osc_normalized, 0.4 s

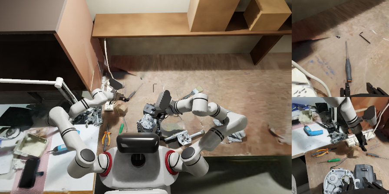R 268 -75 306, 21 56 -80, 93 -36 0, 24. L 470 111 102, 41 -32 -86, -62 -79 0, 45. Camera -101 -35 1204, 46 0 -89, -2 -100 -1

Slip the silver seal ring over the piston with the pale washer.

[-0.081, 0.106, -0.019, 0.001, 0.000, -0.002, 1.00, 0.000, 0.000, 0.000, 0.000, 0.000, 0.000, -0.43]
